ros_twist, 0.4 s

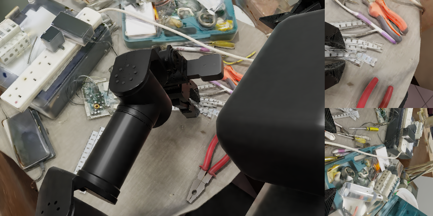R 271 -451 181, 77 29 -57, 37 -93 3, 95. L 267 -202 30, -32 -30 -90, -55 83 -8, 26. Camera 114 161 821, 25 -35 -90, -81 -59 0

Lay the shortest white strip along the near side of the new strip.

right_twist: {linear: {x: 0.000, y: 0.000, z: 0.000}, angular: {x: 0.00, y: 0.00, z: 0.00}}
right_gripper: {position: 0.095}
left_twist: {linear: {x: -0.001, y: 0.000, z: -0.022}, angular: {x: 0.00, y: 0.00, z: 0.00}}
left_gripper: {position: 0.025}
